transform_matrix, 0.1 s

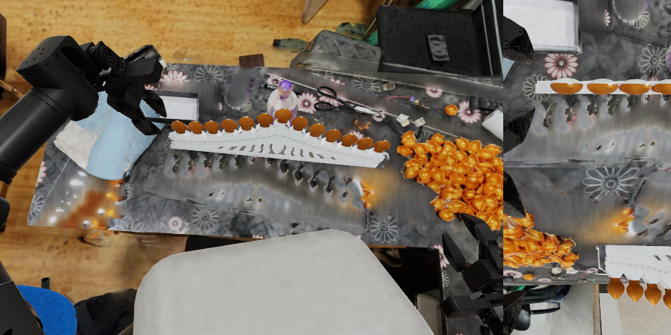R 265 -480 122, 85 20 -49, 50 2 87, 84. L 456 290 114, -15 -38 -91, -99 -1 17, 50. Camera 159 12 903, 24 2 -97, 10 -99 0
right matrix: -0.185 0.498 0.847 0.265 0.980 0.025 0.199 -0.480 0.078 0.867 -0.493 0.122; gripper: 0.084
left matrix: 0.068 -0.986 -0.153 0.456 -0.925 -0.005 -0.379 0.290 0.373 0.168 -0.913 0.114; gripper: 0.050

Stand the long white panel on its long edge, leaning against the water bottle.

left matrix: 0.044 -0.993 -0.114 0.461 -0.928 0.002 -0.373 0.301 0.370 0.122 -0.921 0.152
